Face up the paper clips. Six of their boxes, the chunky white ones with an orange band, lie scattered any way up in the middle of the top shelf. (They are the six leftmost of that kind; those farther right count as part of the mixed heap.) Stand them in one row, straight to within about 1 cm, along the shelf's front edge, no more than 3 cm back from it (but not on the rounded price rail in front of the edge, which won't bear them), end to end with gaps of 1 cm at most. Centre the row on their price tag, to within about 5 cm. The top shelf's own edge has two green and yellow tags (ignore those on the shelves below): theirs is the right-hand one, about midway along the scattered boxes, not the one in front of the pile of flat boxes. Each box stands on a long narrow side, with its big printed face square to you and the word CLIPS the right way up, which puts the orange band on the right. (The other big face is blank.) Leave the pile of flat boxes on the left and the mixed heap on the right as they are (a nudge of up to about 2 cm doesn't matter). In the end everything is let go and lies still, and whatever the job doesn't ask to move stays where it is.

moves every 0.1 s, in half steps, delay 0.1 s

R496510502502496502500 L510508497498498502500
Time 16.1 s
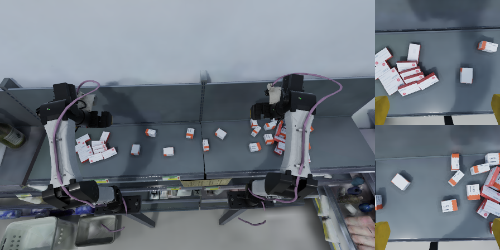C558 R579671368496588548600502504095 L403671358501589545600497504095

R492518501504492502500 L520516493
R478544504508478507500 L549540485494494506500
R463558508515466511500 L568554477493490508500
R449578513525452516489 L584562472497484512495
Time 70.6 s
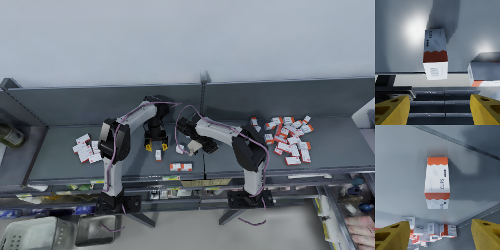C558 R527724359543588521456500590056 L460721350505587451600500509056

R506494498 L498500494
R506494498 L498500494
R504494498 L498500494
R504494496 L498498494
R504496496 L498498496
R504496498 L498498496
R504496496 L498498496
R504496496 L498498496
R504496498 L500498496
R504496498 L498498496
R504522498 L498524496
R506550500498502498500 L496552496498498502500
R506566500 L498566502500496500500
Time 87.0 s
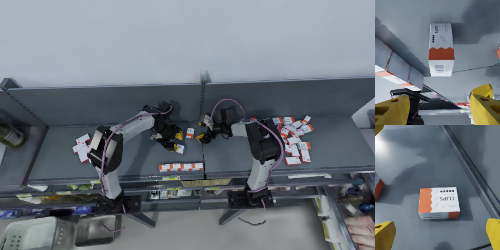C558 R510730382413547516519501598084 L486721358554582483529501596056

R482512505 L498568500
R463526512502500500500 L500572502
R449536513 L505556508
R445534514 L507540511506502496500
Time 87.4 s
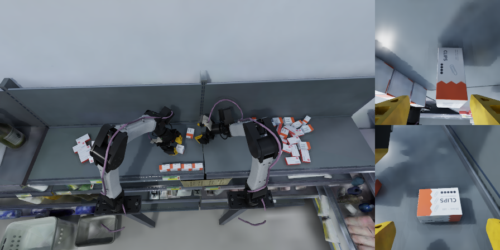C558 R506734382414548514518503598084 L485732356552583480528505596056

R455522519508502503500 L507528511506502496491
R462512524510504503500 L505522508504500496491
R475504520510504503490 L502516506504500496460
R481502515508504503490 L502510504502500498460
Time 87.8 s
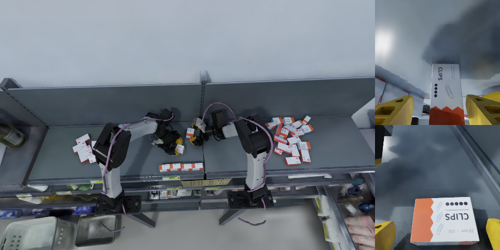C558 R500739383414549515518502598080 L486735357553583482529503596032

R487498511506502502460 L502506502502502498469
R491496509504502502460 L502504500502502498482
R493494508504502502460 L502500502502500498482
R496494504504500502460 L502498504502500498482
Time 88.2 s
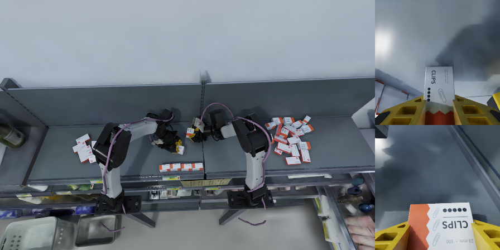C558 R499740384414548516519501598046 L486735357553583482529502596019

R496494502504500502460 L504476506
R498492502504500502460 L505454508504500496490
R498476500 L502426506508506495490
R500458498502500502490 L500404504513510493490
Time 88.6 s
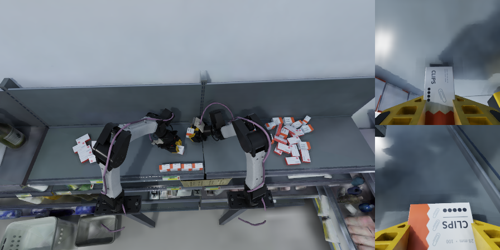C558 R499740384414548516519501598046 L486733357553583481529503596019

R500432496500500500490 L486408493527530484490
R500406496500500498490 L473422482540550477490
R497406492501500488490 L456444469554574470490
R497422484500500476490 L443460458567592464490
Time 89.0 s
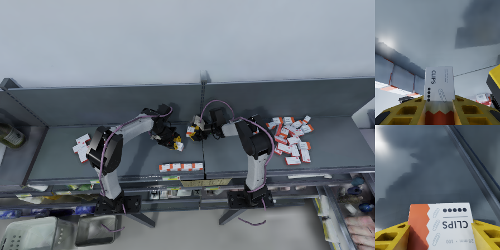C558 R499731384415550516520503598046 L483723356556582484545486588019

R500452466493498457490 L441468454577602459490
R505472452488496443490 L445466454587608454490
R512480445489492429490 L451468459593608452490
R520482441491490421490 L452470463600608451490
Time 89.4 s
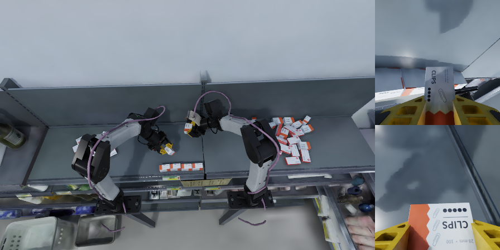C558 R496724381428568512518502598046 L471721348561578484573453549019

R528488436494484411490 L456478465603604453490
R537496432496480406490 L456482467607602453490
R543514431497474398490 L460486467609598455490
R551532429497470392490 L462488471613594458490
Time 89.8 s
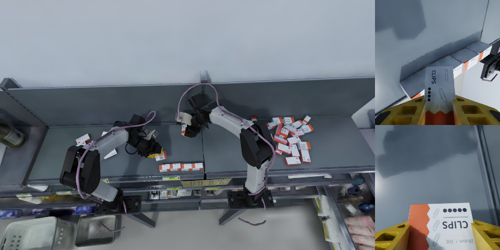C558 R493719373463593508504494600046 L460722341568572487570431481019

R559540430502462388490 L464492473613588460490
R563534434506458388490 L464496473615584462490
R562528442511452393490 L466498476615580464490
R560522450513448395490 L467500478616576468490
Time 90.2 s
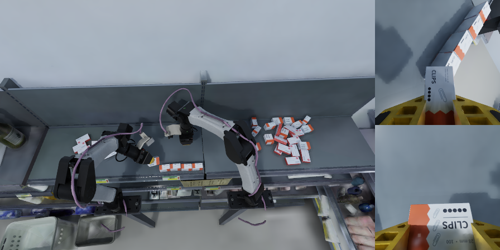C558 R493725364504600507483493598046 L452725336573568492548441435019

R559522462514452411490 L471500478612570470490
R554522474511458425490 L473500478610566473490
R551520489510474449490 L485502483594554478490
R542520499506484464490 L497506486579546481490
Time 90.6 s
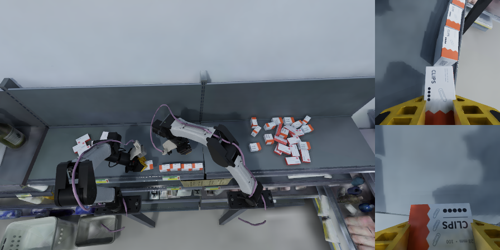C558 R496731358535592517461497592046 L445729332578563499520475405019

R536516502504492476490 L515508493555532484490
R530516498499494482490 L522512503539520485490
R524514496499494486490 L523506510527510486490
R524510496499494486490 L521502511519504487490
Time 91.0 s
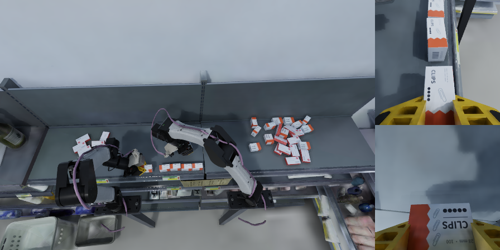C558 R498733359538590520459497591046 L446733330579561500507492401019

R524506496499494486490 L517492513515502487490
R522504496499494488490 L513488511511500489490
R522504494497496488490 L513486509507500488490
R522504494497496488490 L512486505505500488490
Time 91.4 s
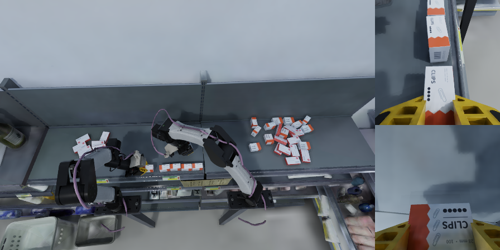C558 R498734359538590520459497591046 L447734331579561502505496400019

R522502494497496488490 L512486505505500488490
R522502494497496488490 L512484503505498488490
R522502494497496488490 L512484503505498488490
R522502494497496488490 L512484503505498488490
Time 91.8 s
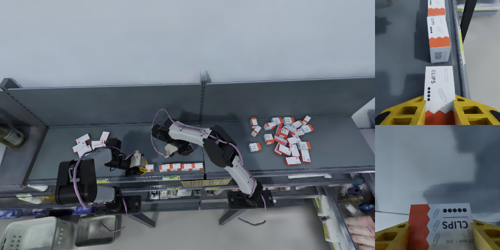C558 R498734359538590520459497591046 L447734331579561502505496400019

R522502494497496488490 L512484503505500488490
R522502494497496488490 L512484503505500488490
R518500493497496490490 L512484503505500488490
R514500495499498492490 L512484503505500488490
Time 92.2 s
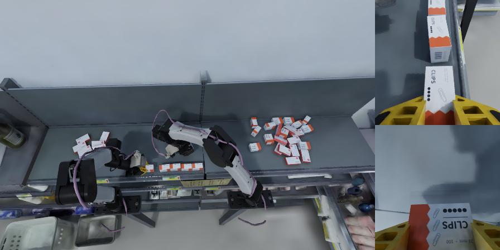C558 R499734359541589520457499590046 L447734331579561502506496400019

R510498497498498494490 L510484503505500488490
R510498497 L510484503505500488490
R508498497 L510486503505500488490
R508498497 L508486503505500490490
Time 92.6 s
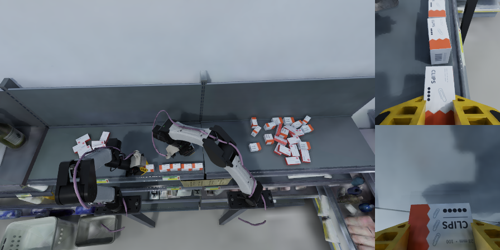C558 R500734359541589521457499590046 L447734331580560502506496400019

R508498495 L508488503505500490490
R508500497 L508488503505500492490
R508500497 L508488503505500492490
R508498497 L506488502505500492490
R508498497 L506488502505500492490
R508500497 L506488502505500492490
R508498497 L508488501505500492490
R508500497 L508488503505500492490
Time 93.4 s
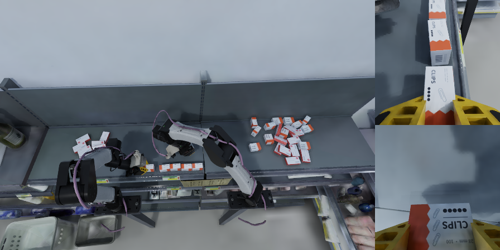C558 R500734359541589521457499590046 L447734331580559502506496400019

R508500497 L506490500505500492490
R508500495 L506492500502500494490
R508500495 L504492500502500494490
R508498497 L504494500502500494490
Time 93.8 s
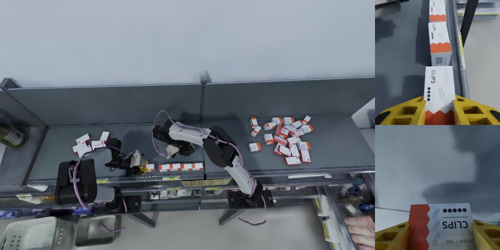C558 R500734359541589520457499590046 L448733331581559503506497400019

R506498496 L504494500502500494490
R506498496 L504494500
R506498496 L514502501
R506498496 L524510502
R506498496 L530514502
R506498496 L530514508
R504498498 L523510514504496496490
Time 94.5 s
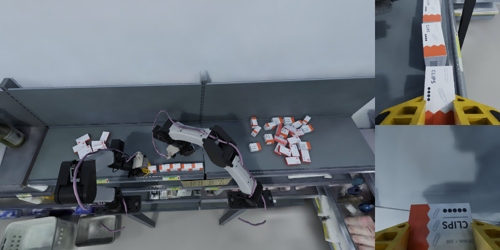C558 R500734359542588520457500590046 L451736330581559501504496400019

L517506515504496496490
L511502515504496496490
L505498512502496496490
L503498508
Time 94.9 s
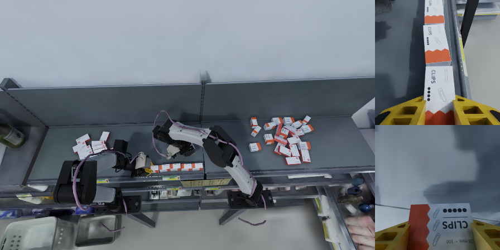C558 R501734359543588520457501590046 L453737331581558503505498400019

L504498504
L504498502
hold
hold
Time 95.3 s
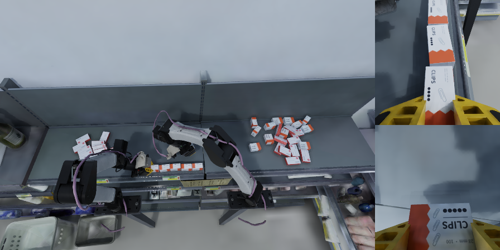C558 R501734358543588520457501590046 L453737331581558503506497400019

hold
R498512498
R500524498
R500530498
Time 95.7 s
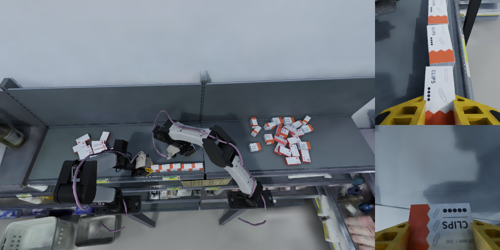C558 R501735358544588520457501590046 L453737331581558503506497400019

R498534500
R494528504
R492520505
R492514503
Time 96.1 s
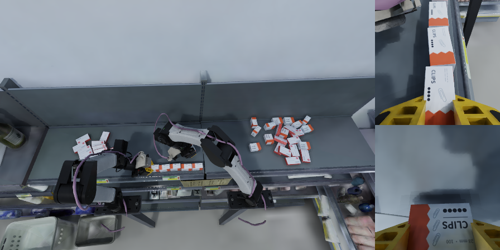C558 R502738358545587519457502590046 L453737332582557504506498400019

R492510503
R494510502502502502539 L498502500500500500539
R496508502502502502539 L498502500500500500539
R494506502502502502533 L498502500500500500530
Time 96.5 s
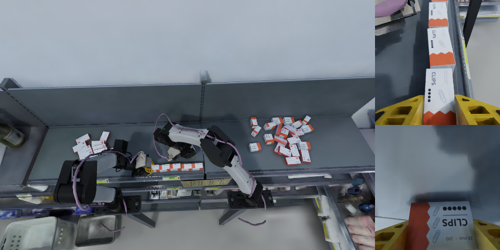C558 R502739358545587519457502590082 L454737331582556503506497400055

R494504502
R492480501 L494482500
R488454501502500504500 L490462499
R488422499504502506500 L486432501
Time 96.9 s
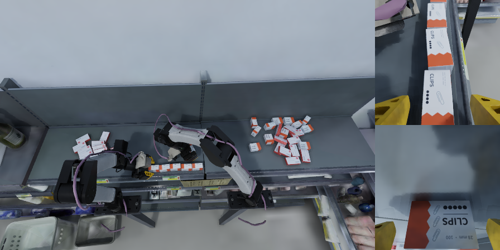C558 R501738358545587519457503590084 L453736330583556502505496400056

R490402497504504506500 L483410507504502502500
R522410494503518514500 L501428508503510510500
R549420493504530522500 L520454505501518520500
R593428494508552537500 L547480513504532534500
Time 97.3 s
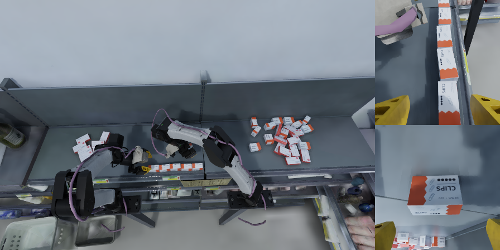C558 R502728357543588519459500591084 L454723334582557502501502400056

R618434500513570551500 L562494532509540549500
R632440507520584563507 L575498553518544559500
R623442512527588570507 L576502565526546566500
R615446516535588573507 L574502567531548568500
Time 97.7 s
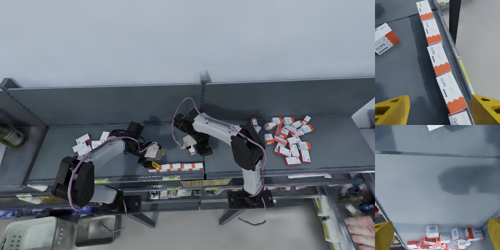C558 R531717357529595511503488599091 L472720340563576483467506406056

R613450518539586573500 L566504567533550568500
R611450520543580569500 L556506562536554565500
R609448523546576565500 L548504557538556563500
R594450528546566557500 L541502553538556561500
